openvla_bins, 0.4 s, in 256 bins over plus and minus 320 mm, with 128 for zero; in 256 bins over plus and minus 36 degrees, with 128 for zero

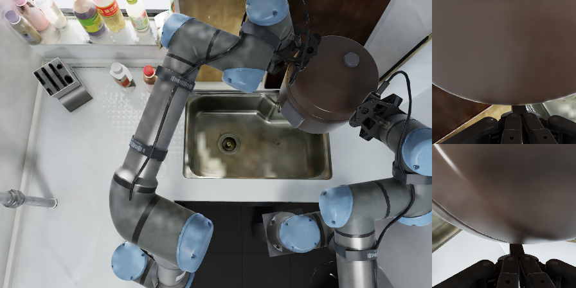R 409 -89 827, 11 -35 93, 48 -80 -36, 0. L 195 -231 865, 33 9 94, -49 87 9, 0. Camera 1256, 0 -25 -97

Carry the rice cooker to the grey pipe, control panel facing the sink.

121 121 126 127 126 120 1 119 125 125 128 127 120 1
